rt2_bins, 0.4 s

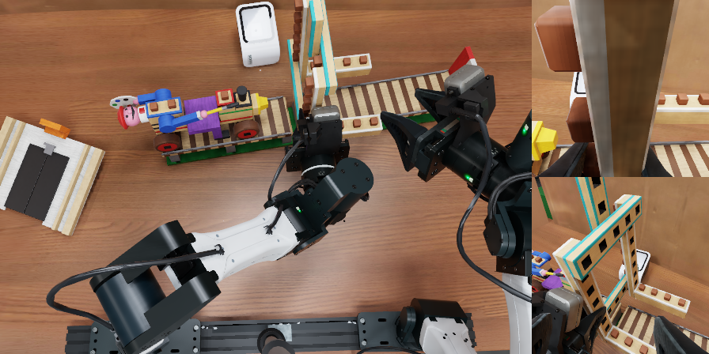R 287 -163 381, 76 57 -30, 58 -81 -8, 57. L 359 -60 215, 98 6 -17, 7 -100 6, 26. Camera 22 33 910, 31 -2 -95, -3 -100 1

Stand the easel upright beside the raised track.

0 128 128 128 128 128 128 112 128 125 118 129 126 132 255
